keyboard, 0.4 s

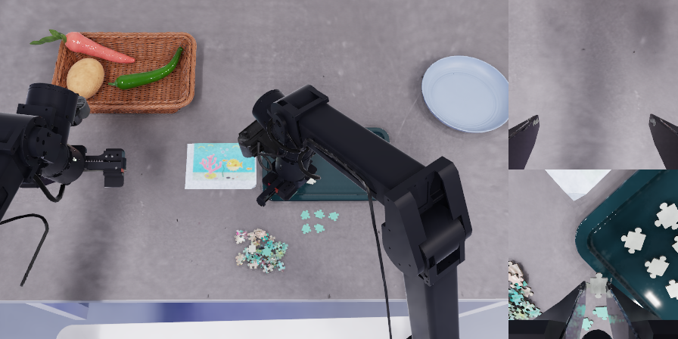R 74 810 319, -3 99 -16, 66 14 73, 16. L -275 709 308, 0 97 24, 100 0 2, 87. Camera 848, 1 91 41, 100 -1 0

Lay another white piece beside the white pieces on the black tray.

R> d10 f2 w49 i5 q4 l1 x1
